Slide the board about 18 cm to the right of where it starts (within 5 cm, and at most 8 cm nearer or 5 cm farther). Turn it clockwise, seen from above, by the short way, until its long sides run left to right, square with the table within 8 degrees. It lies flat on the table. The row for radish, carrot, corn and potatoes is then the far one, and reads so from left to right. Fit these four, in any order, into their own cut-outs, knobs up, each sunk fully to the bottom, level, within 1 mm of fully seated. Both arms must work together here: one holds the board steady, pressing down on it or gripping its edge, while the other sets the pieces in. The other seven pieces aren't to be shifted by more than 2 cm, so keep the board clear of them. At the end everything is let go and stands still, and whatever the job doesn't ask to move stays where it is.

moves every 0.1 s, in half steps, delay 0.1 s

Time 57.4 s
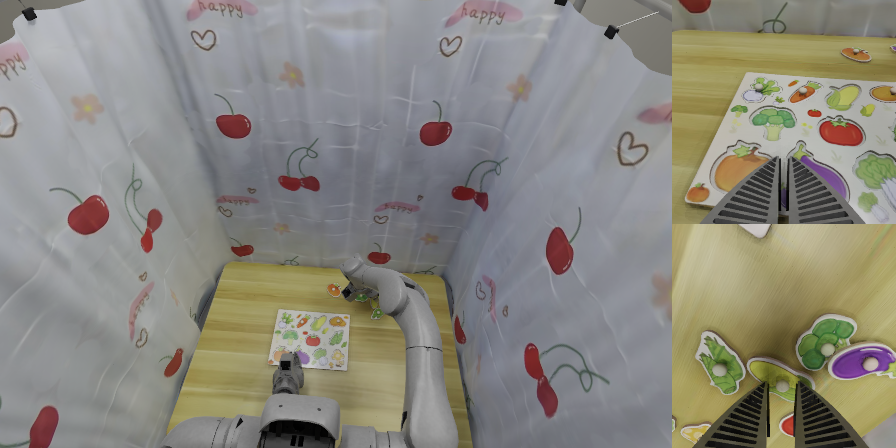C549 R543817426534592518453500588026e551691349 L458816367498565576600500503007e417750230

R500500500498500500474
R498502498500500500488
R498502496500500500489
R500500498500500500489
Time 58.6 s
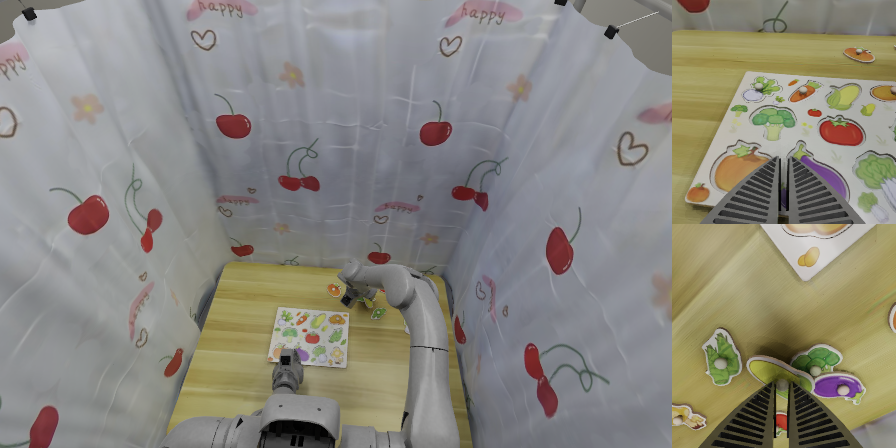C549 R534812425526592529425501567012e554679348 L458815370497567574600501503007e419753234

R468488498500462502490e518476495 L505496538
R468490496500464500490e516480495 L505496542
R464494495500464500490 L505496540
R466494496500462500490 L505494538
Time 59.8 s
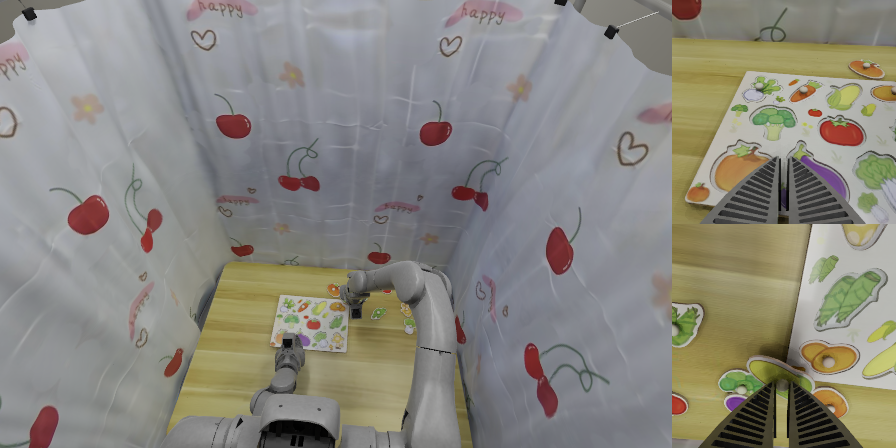C549 R513810421496592539401500489012e558669346 L458815383497566575600501503007e423759245

R470494500502464500490
R472494500502464498490
R470496498500462498490e506508500
R470494500500462500490e510512499
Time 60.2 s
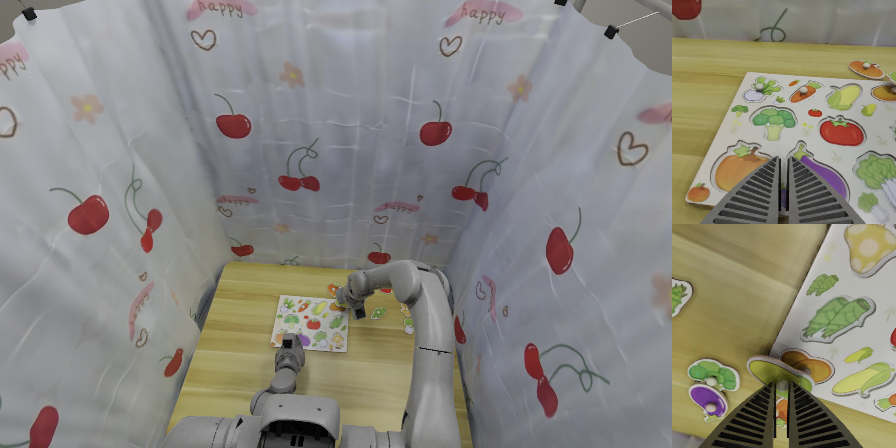C549 R506810420485592536408501462012e557668346 L458816383497566575600501503007e423759245

R474500496500466500490
R472502496500466500490
R470502496500464500490
R472502496500462498490
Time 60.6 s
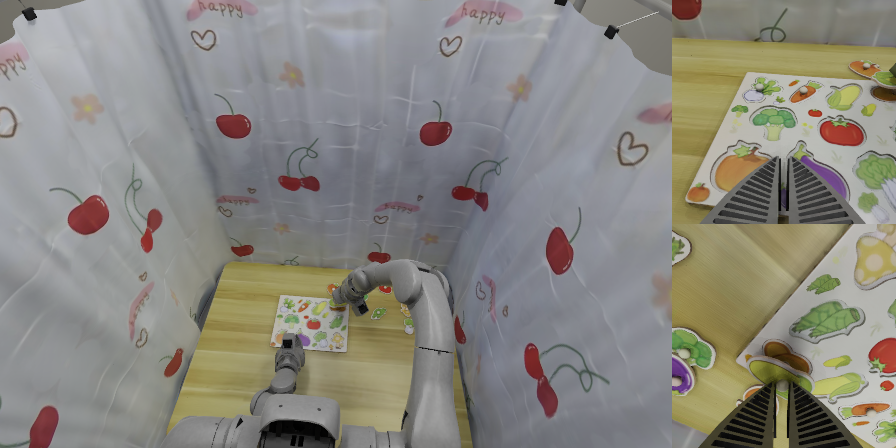C549 R499809418476592531422500438012e557669347 L458816384497565576600500503007e423759245

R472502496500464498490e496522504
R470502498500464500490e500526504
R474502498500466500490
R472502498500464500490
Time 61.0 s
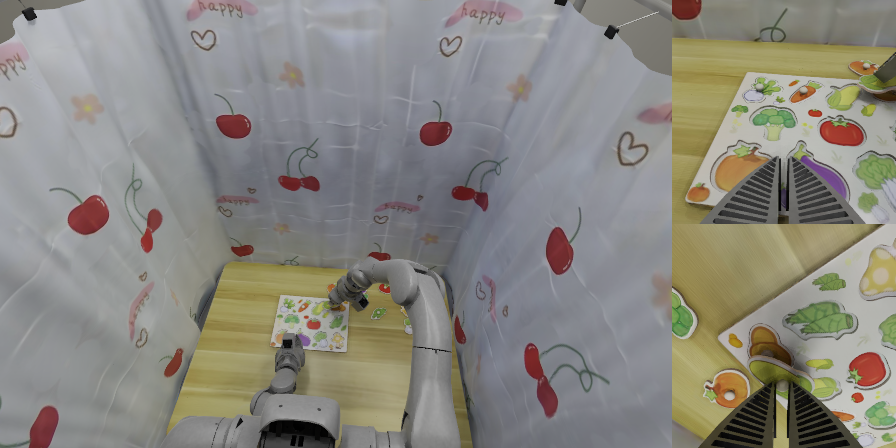C549 R493810417468592523442500419012e555673348 L458816384497565576600500503007e423759245

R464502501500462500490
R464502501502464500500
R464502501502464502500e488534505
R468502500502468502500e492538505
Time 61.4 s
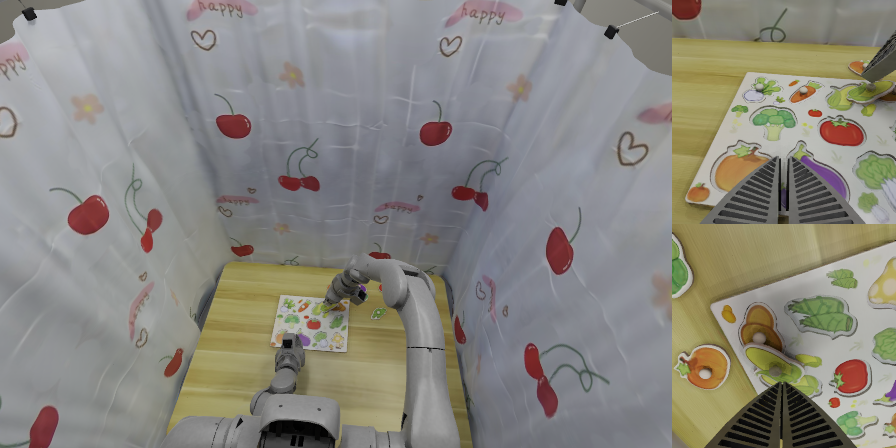C549 R487810415464592513466500406000e551676349 L458816384498565576600500503007e423759245

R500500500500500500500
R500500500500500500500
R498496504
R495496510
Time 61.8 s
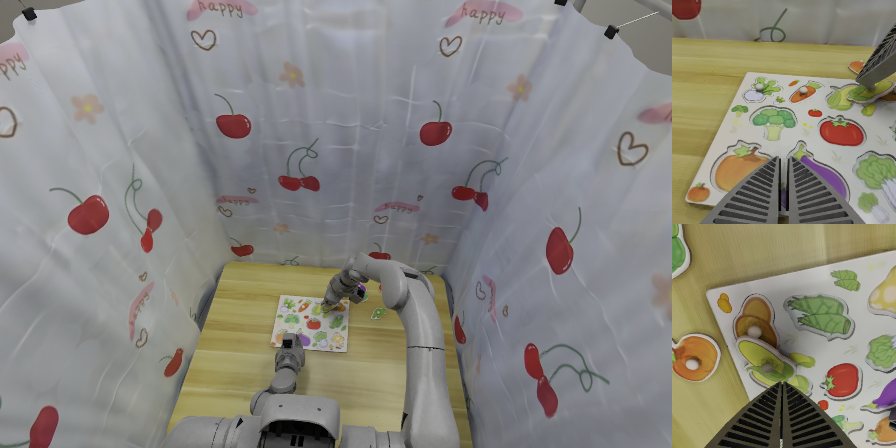C549 R485811414463592510474500403000e551679349 L458816384498565576600500503007e423759245

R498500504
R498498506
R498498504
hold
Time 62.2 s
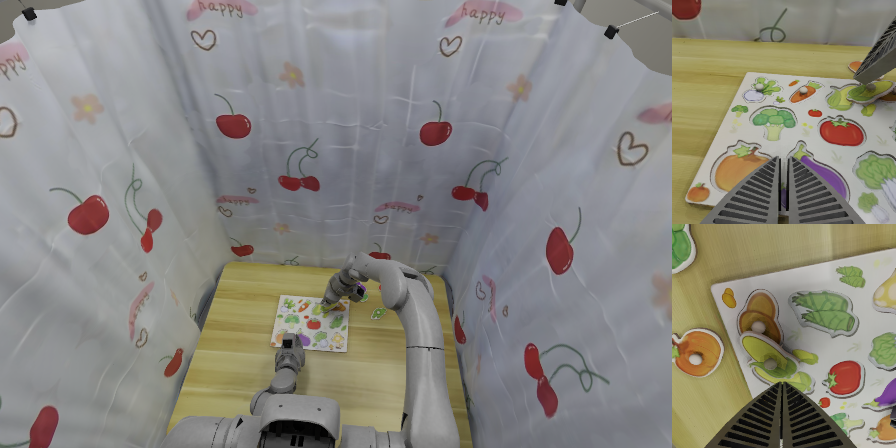C549 R485810414463592510475500403000e551679349 L458816384498565576600500503007e423759245

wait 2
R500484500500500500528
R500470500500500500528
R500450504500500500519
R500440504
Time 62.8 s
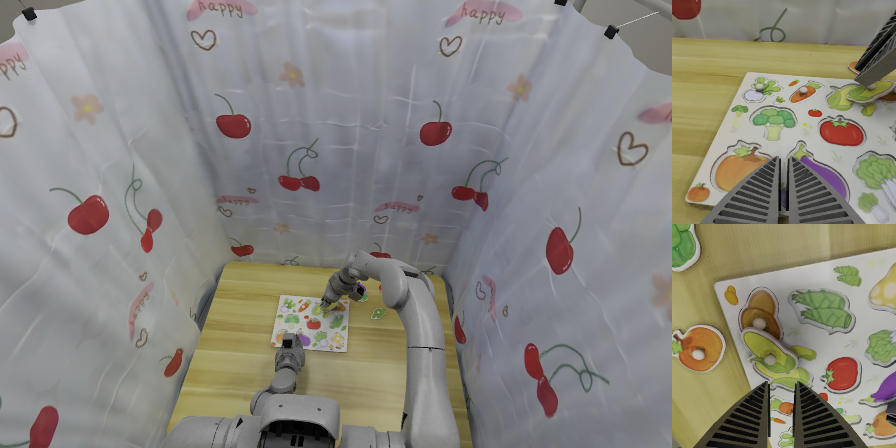C549 R485807414463592510476500403025e551676349 L458816384498565576600500503007e423759245

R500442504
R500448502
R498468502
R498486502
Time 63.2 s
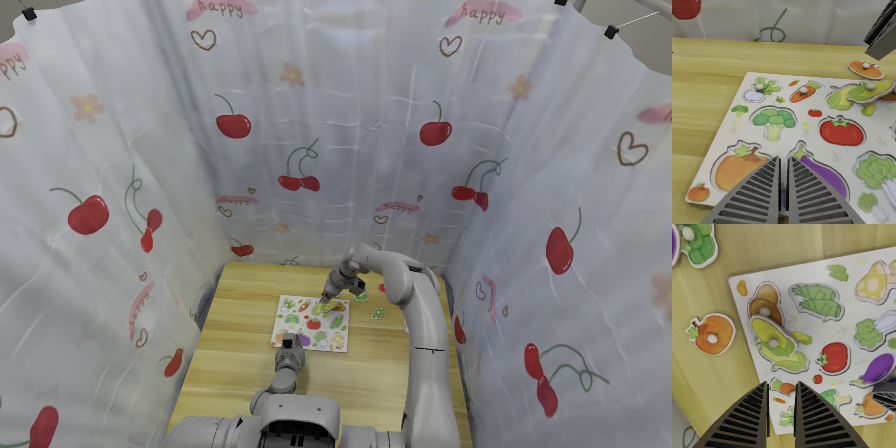C549 R485798414463592510476501403026e552670348 L458816384498565576600500503007e423759245

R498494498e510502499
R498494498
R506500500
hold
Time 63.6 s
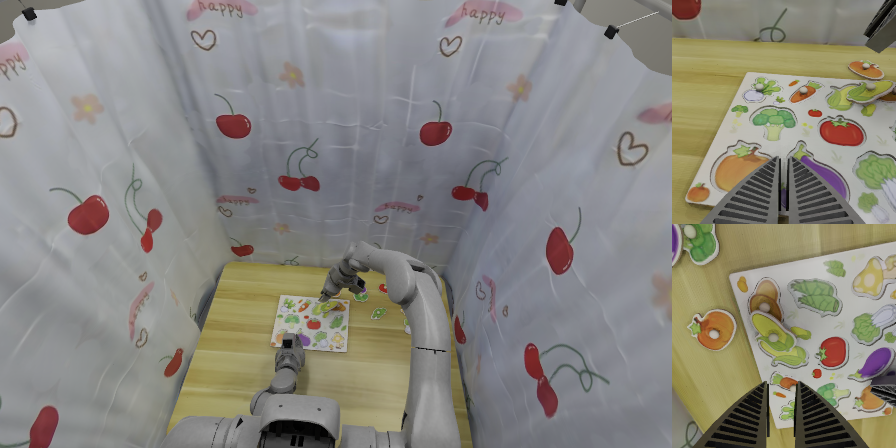C549 R485796414462592510476500403026e553669347 L458816384498565576600500503007e423759245

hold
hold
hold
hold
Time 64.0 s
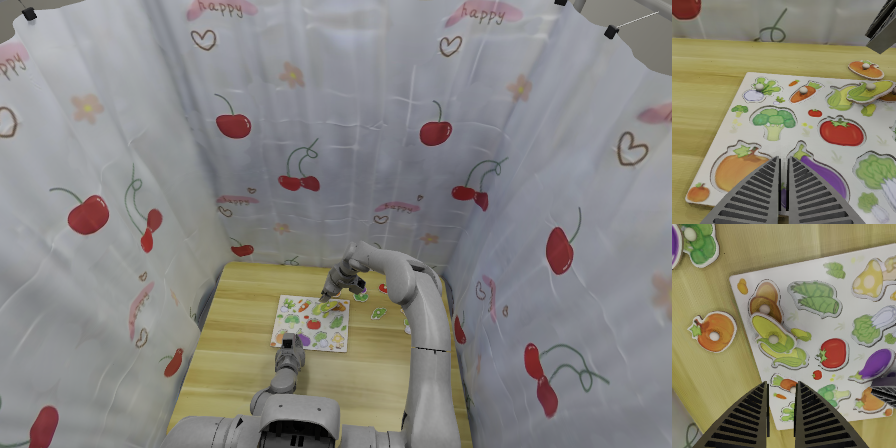C549 R485797414463592510475500403026e553669347 L458816384498565576600500503007e423759245

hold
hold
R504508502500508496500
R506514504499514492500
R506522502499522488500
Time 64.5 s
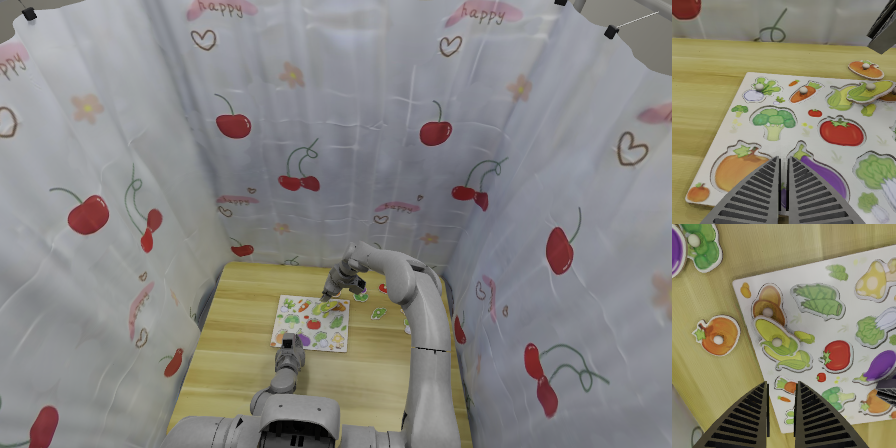C549 R486798415465593511472501404026e552670348 L458816384498565576600500503007e423759245

R508528503499526484500
R510534503497528484500 L500502500
R510536505495528484500
R508538501495524486500
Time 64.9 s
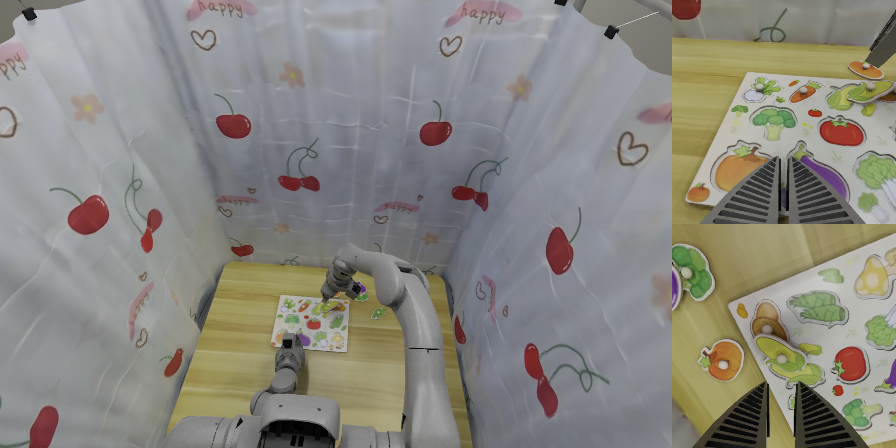C549 R489803417478596516454504411026e546673349 L458816384498565576600500503007e423759245

R502538500495518488500
R500532498495512492500
R498528498498508496500
R500518498e502524500
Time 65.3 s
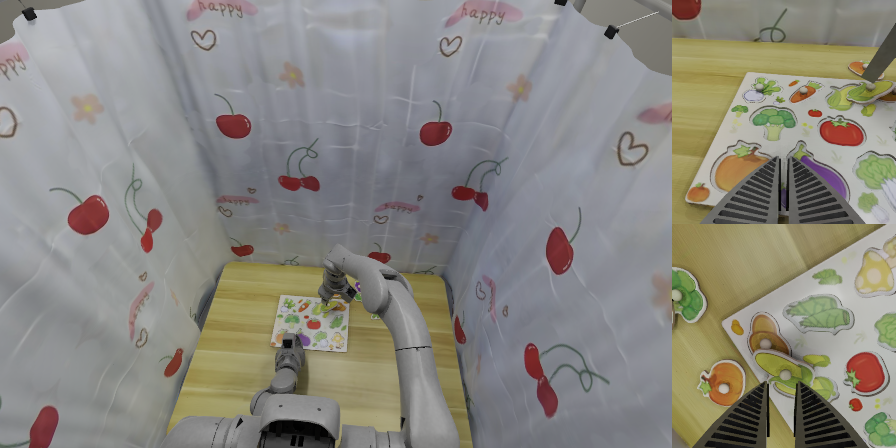C549 R490810418487598515445506417026e539681349 L458816384498565576600500503007e423759245

R498506496e506514502
hold
hold
hold
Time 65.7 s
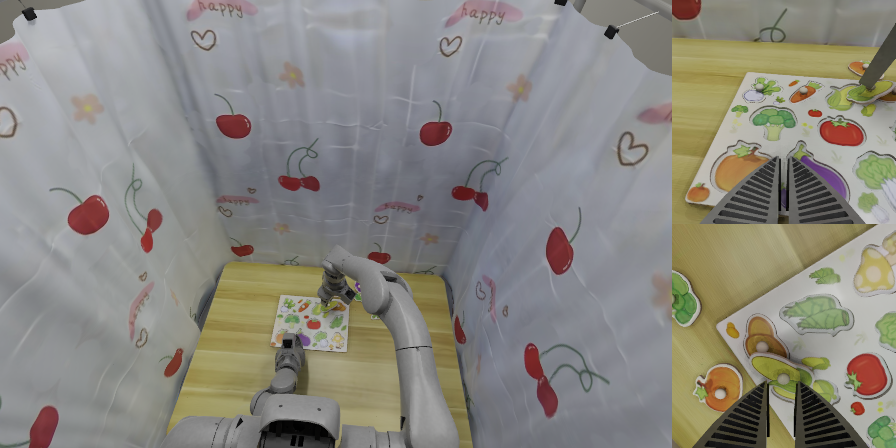C549 R490811417488598515444506418026e539683350 L458816384498565576600500503007e423759245

hold
R502506500
R502510500
R502512500
R502508502
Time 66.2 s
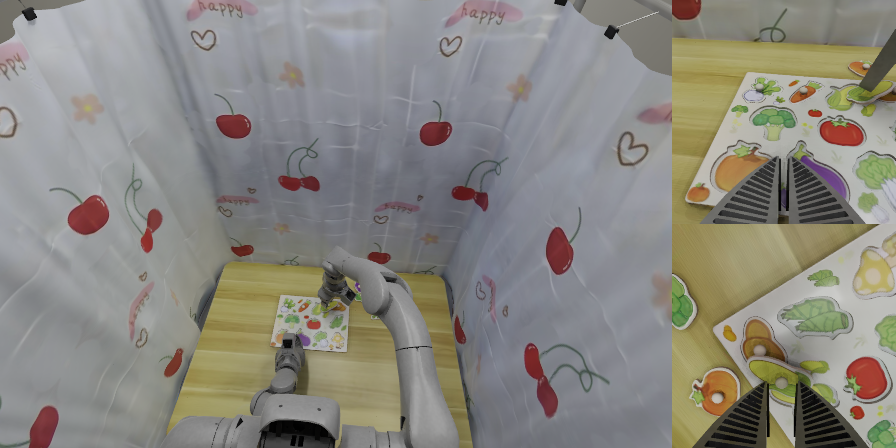C549 R490813416488598515444505417026e539684350 L458816384498565576600500503007e423759245

R500508504
R500510504
R498508504
R496504504e504514500
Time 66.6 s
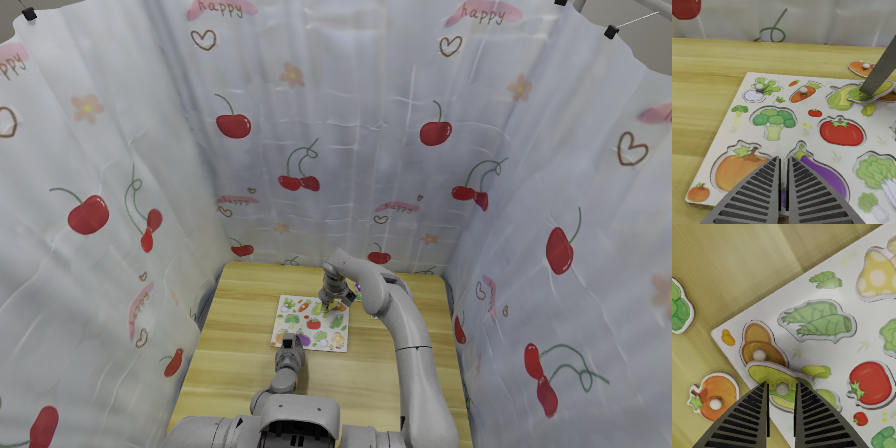C549 R491815416488598515444506418026e539686350 L458816384498565576600500503007e423759245

R498502504e504512500
R504502502
hold
hold
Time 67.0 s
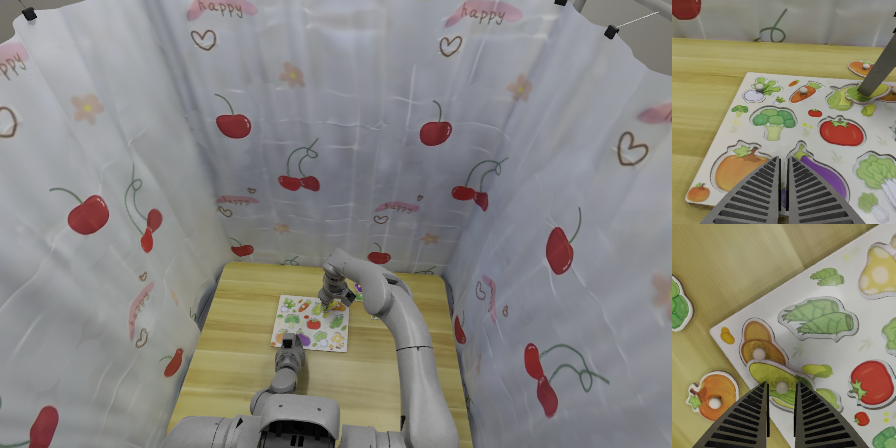C549 R490815417488598515444506418026e540687350 L458816384498565576600500503007e423759245

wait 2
R500500500503502508500
R500500500505504516500
R498496506505506518500
R498500506505506518500
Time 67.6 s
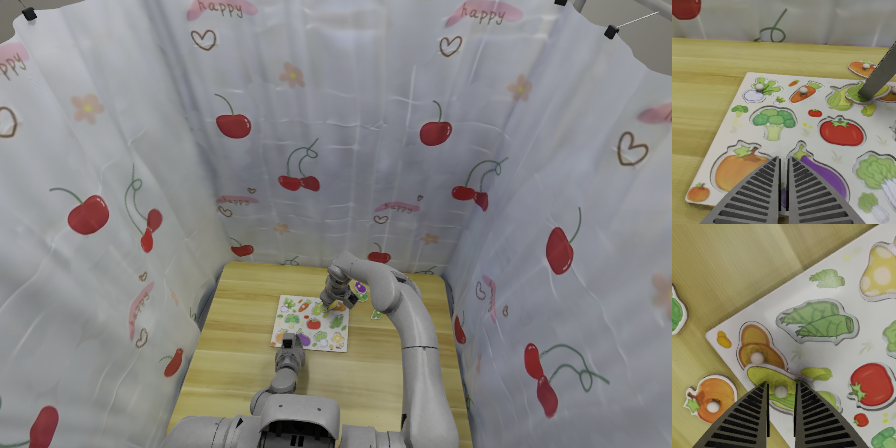C549 R491816416482597517443504418026e545686350 L458816384498565576600500503007e423759245

R498498506505506510500
R498498504
hold
hold
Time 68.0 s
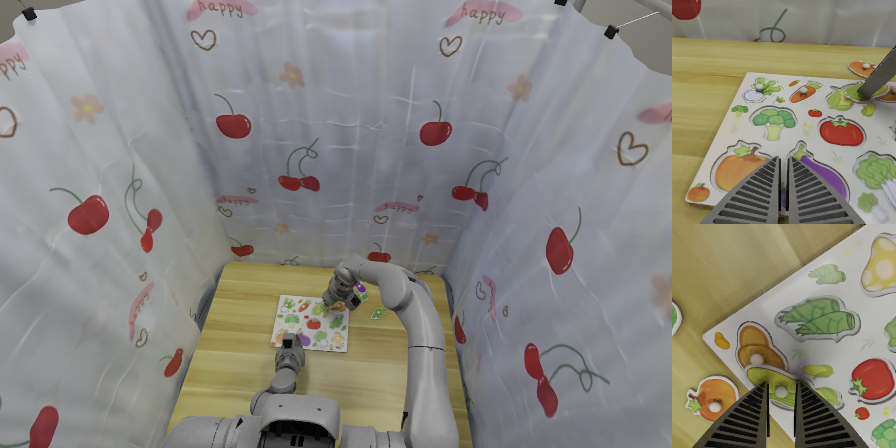C549 R490816417478596519441503420026e550685349 L458816384498565576600500503007e423759245

hold
R498498502500500502473
R498498502500500502473
R500498502500500500488
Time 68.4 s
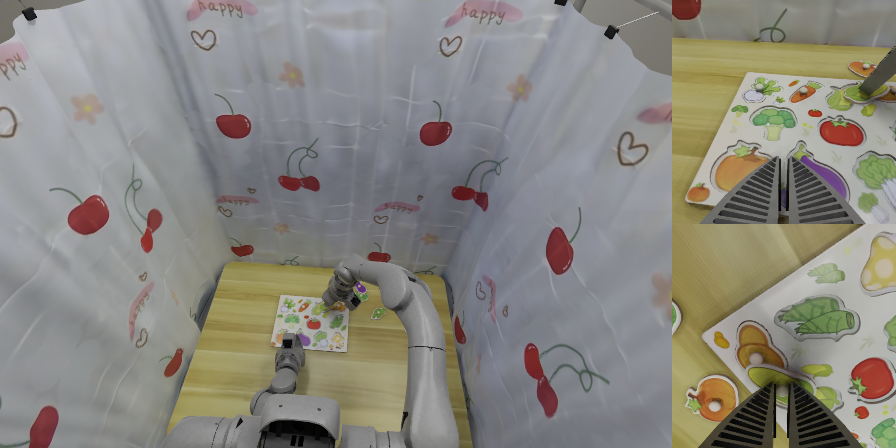C549 R490816417477595519441502420012e550685349 L458816384498565576600500503007e423759245

R500498502500500500488
R494496502500494500488
R488494501500488502490
R478492500500476502490
R474490498500468500490
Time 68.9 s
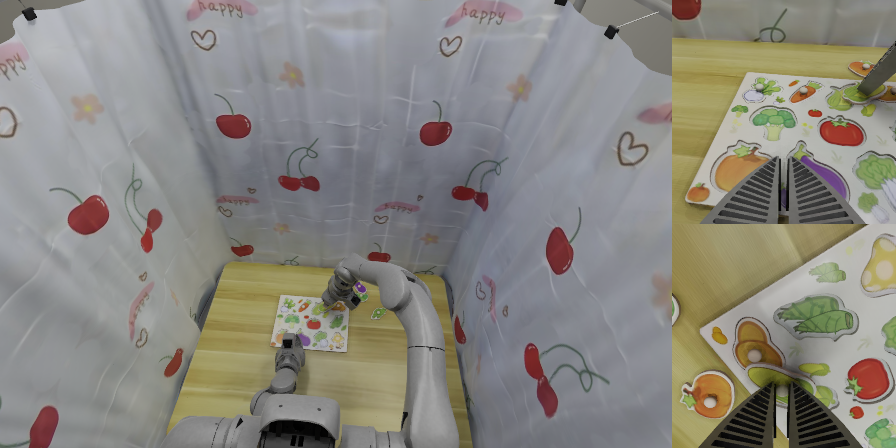C549 R489815416476595517446501416012e550685349 L458816384498565576600500503007e423759245

R472490498502466500490
R476494496500470500490
R482496497500478502490
R484500497500482502490
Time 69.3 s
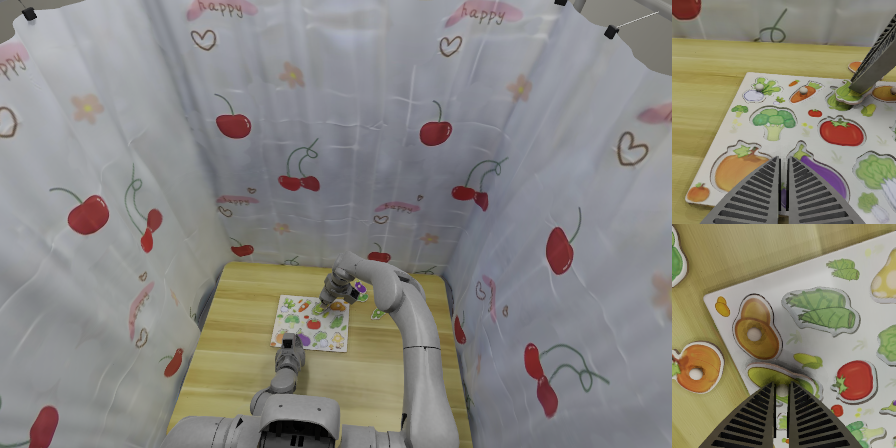C549 R485814416473595512465502406012e546685349 L458816384498565576600500503007e423759245

R488500495500484500490
R486500495500484500490
R486502495500484500490
R490502497500490500490
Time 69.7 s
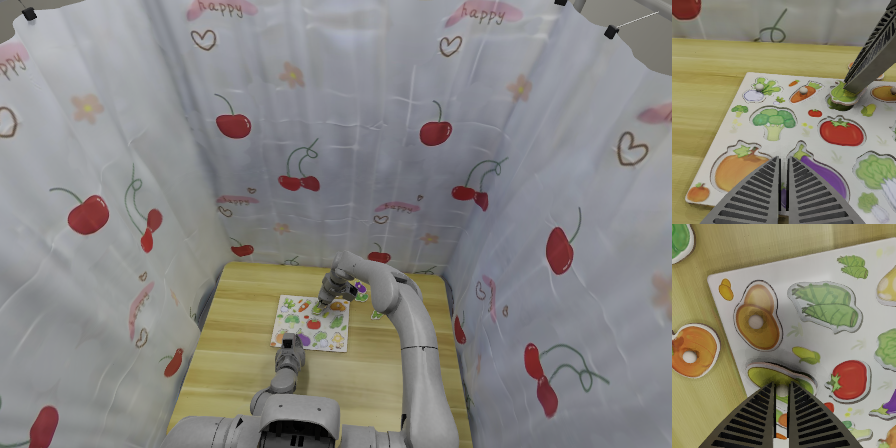C549 R482814415471595508476501403012e545686350 L458816384498565576600500503007e423759245

R496504498
R500508498
R500506498
hold
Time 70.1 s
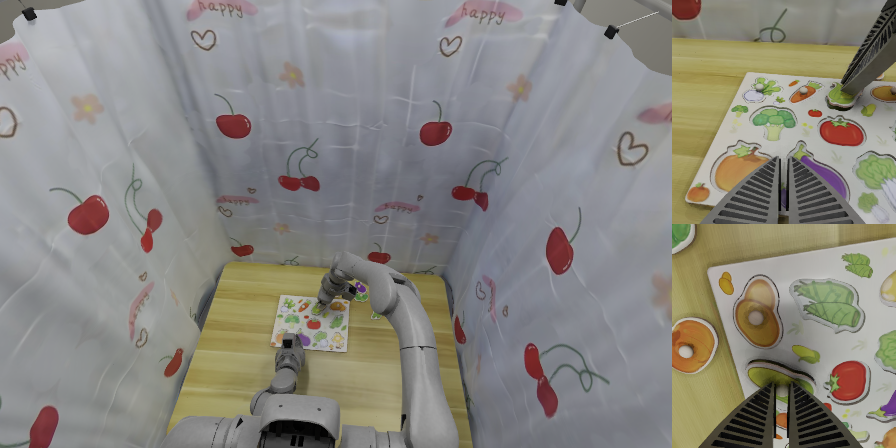C549 R481814414471595508479501402012e544687350 L458816384498565576600500503007e423759245

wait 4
R498502500500502500490
R498504498500504502490
R500506500
R498506498
R496504500
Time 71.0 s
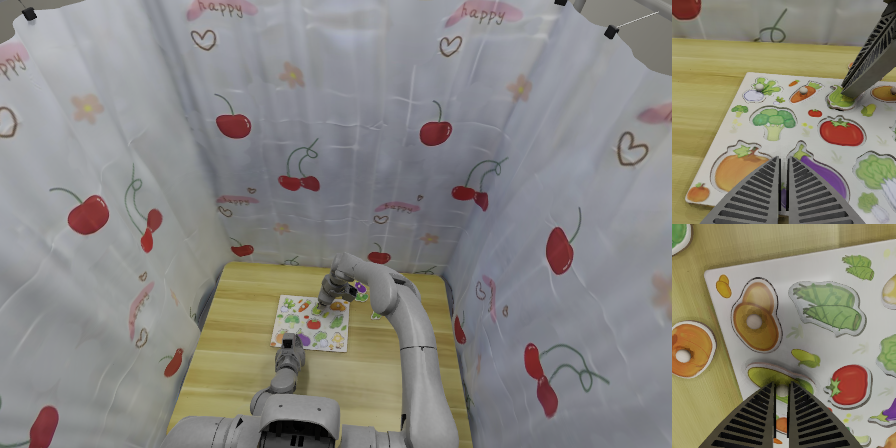C549 R482816414471595508478502402012e545687350 L458816384498565576600500503007e423759245

R496504500
R496502500
R496502500
R496502500
R496502500
R496502500
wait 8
R496502498
R492502499
R494502498
R494502498
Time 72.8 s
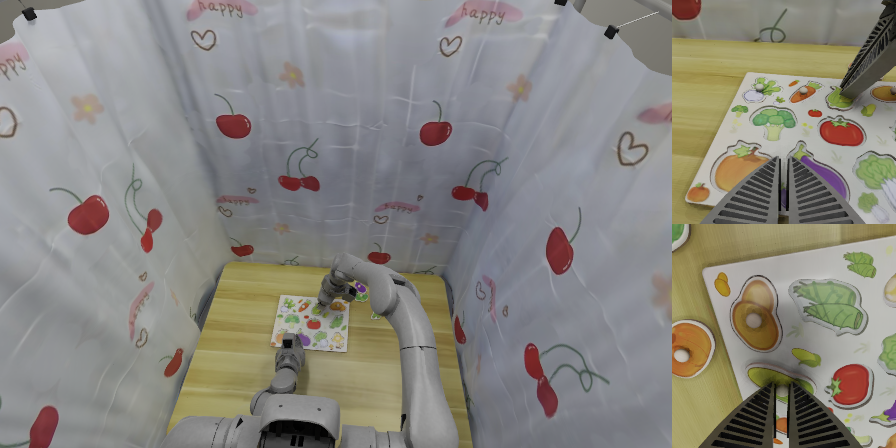C549 R481816414470595508478502402012e545688349 L458816384498565576600500503007e423759245

R496502498
R496500498
R496500498
R496500498
R496500498
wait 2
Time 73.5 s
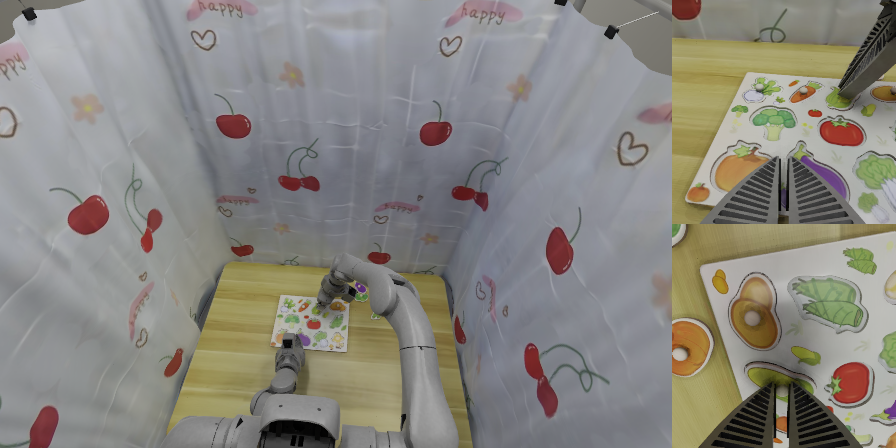C549 R481816414470595508478501402012e544688349 L458816384498565576600500503007e423759245

hold
R500500498
R502500498
hold
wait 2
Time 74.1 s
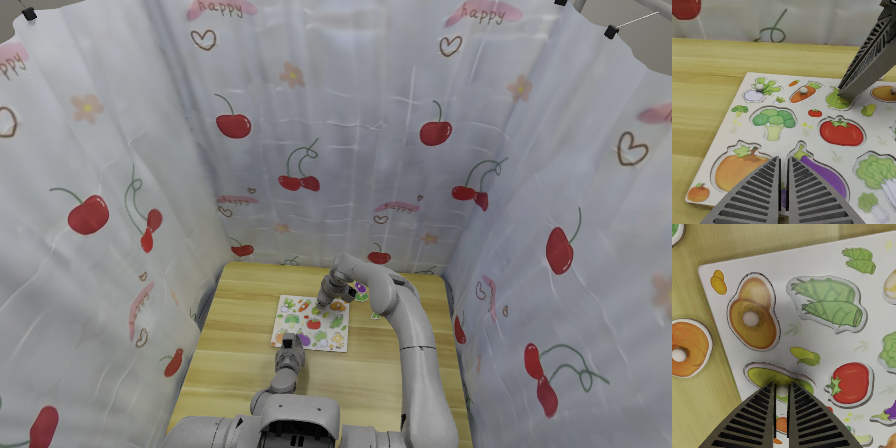C549 R481816414470595508478501403012e544688349 L458816384498565576600500503007e423759245

hold
R502500500
hold
hold
R502502500
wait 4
R500500500500500500516
R500500500500500500516
R500500502500500500514
R502498502
R502484502
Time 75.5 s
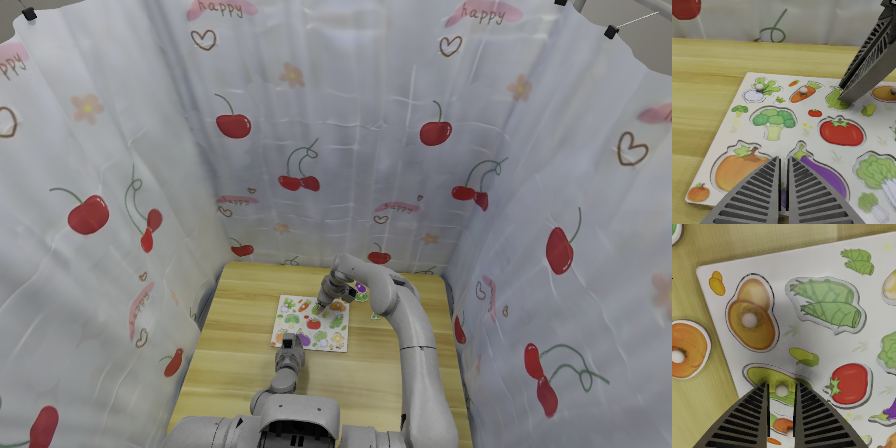C549 R481816414470595508478501403025e545688349 L458816384498565576600500503007e423759245

R502470502
R510448505
R514440503
R514448505
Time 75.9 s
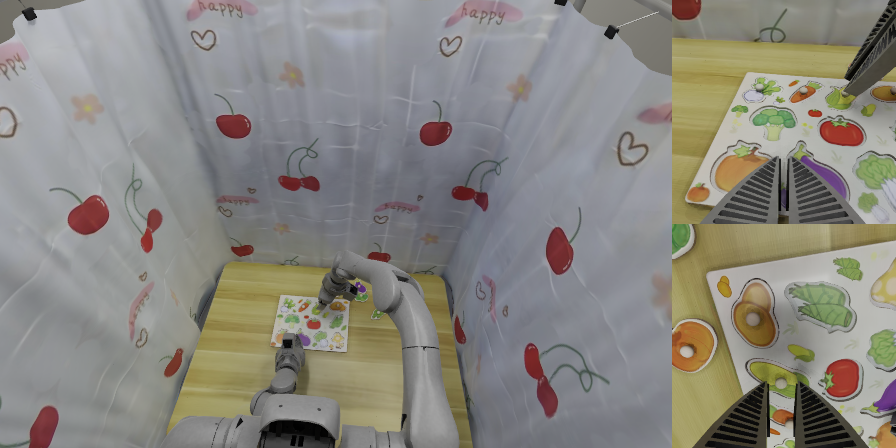C549 R483811413470595508478501402026e546683349 L458816384498565576600500503007e423759245

R516460503
R518468501
R516472503
R514476503 L500500498
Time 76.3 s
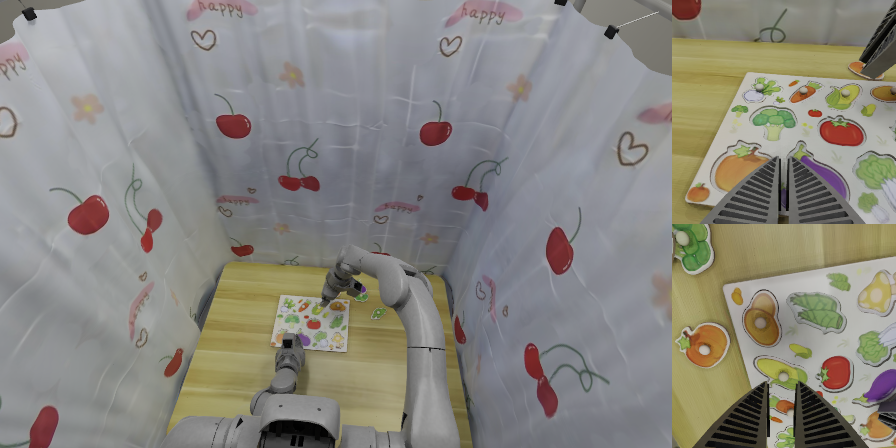C549 R486804413470595508478501402026e550676349 L458816384498565576600500503007e423759245

R512480503
R510482503
R508484503 L500500498
R508486503 L500498498
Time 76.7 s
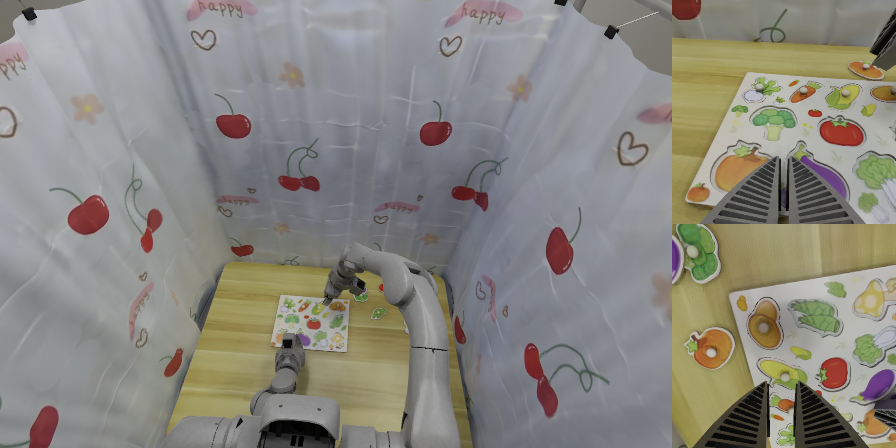C549 R488801413470595508477501403026e551674348 L458816384498565576600500503007e422759245

R508486503
R508486503
R506488504
R504492504
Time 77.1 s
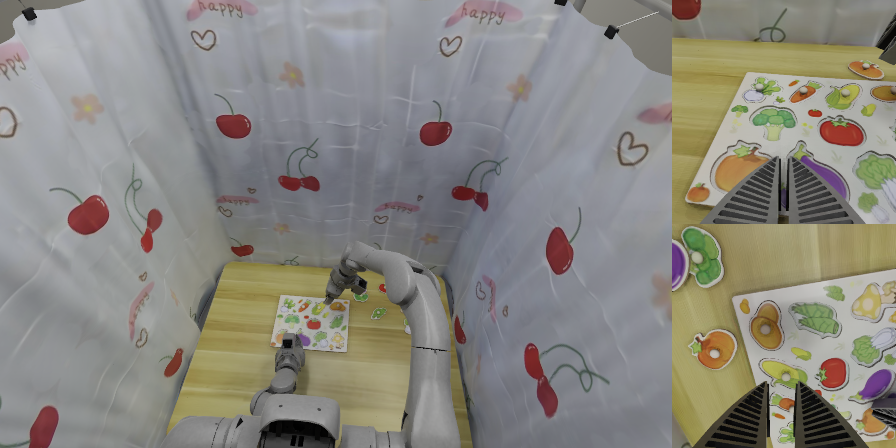C549 R490799413470595508477501403026e553672348 L458816384498565576600500503007e422759245

R502496504
R502496504
R502496502
R500496504
hold
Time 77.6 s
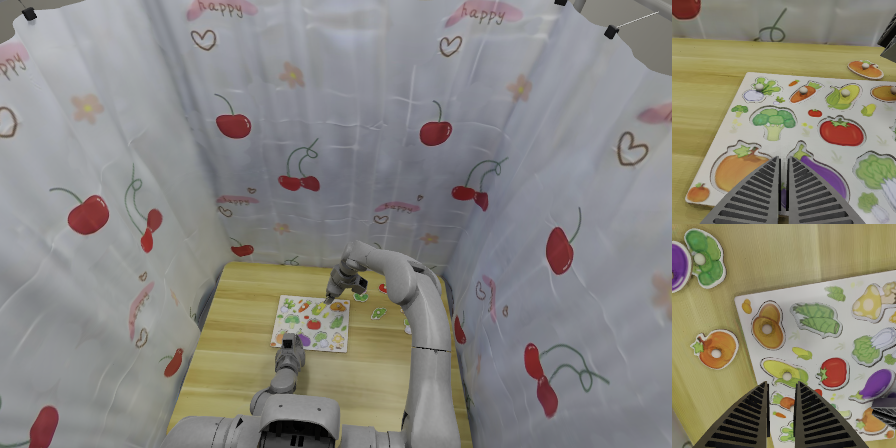C549 R490799413470595508477501403026e553672348 L458816383498566575600500503007e423759245

hold
hold
hold
L498498502502500500516
L498498502502500500516
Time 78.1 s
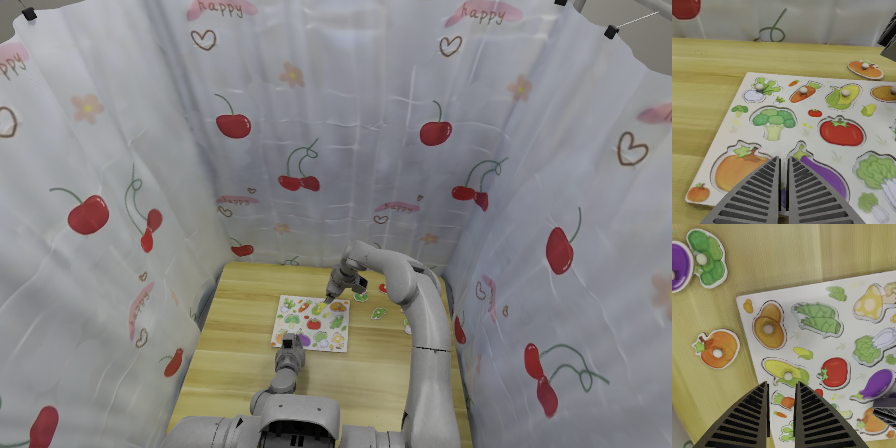C549 R490799414470595508478501403026e553671348 L458816383498565576600500503008e423759245

L500486500500500500513
L500476498
L499456492
L497442488
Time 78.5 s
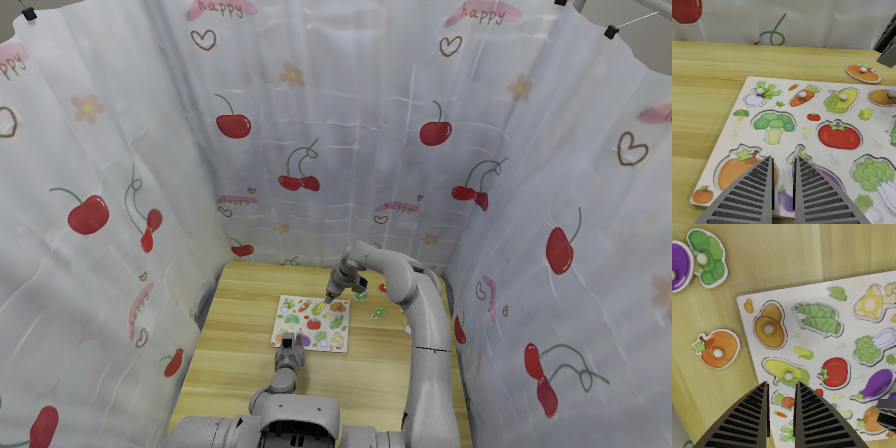C549 R490799414470595508478501403026e553671348 L459812383498565576600500503021e423759244

L496438468
L495436452
L494466466
L493494488
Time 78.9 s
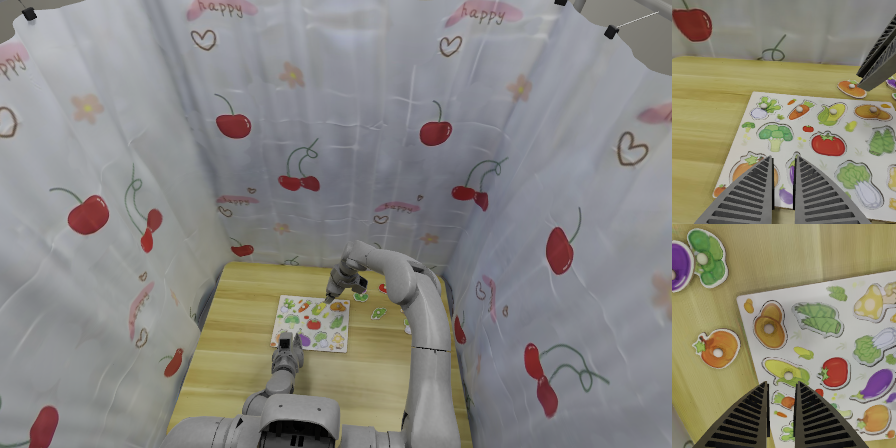C549 R490799414470595508478501403026e553671348 L459799377498565576600500503021e424757241

L496502498
L496502498
L496500500
L496500500
